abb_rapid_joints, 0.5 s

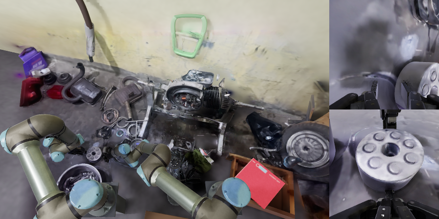R joints 138 27 27 -183 -65 -207, 374 478 15, 7 70 -71, 100 -9 0, 0. L joints 126 -6 88 -157 -113 -145, 391 636 46, 4 -46 -89, 8 -88 46, 41. Camera -114 -8 1547, 52 -1 -85, -1 -100 0
T_ROB_R: MoveAbsJ [138.1,26.9,27.3,-183.0,-65.0,-207.3], vmax, fine, tool0;
T_ROB_R: g_MoveTo 0.3;
T_ROB_L: MoveAbsJ [126.3,-6.0,87.6,-156.9,-113.1,-144.7], vmax, fine, tool0;
T_ROB_L: g_MoveTo 41.4;

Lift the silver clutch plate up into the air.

T_ROB_R: g_MoveTo 0.0;
T_ROB_L: MoveAbsJ [125.9,-7.3,89.3,-157.1,-113.4,-145.0], vmax, fine, tool0;
T_ROB_L: g_MoveTo 41.7;
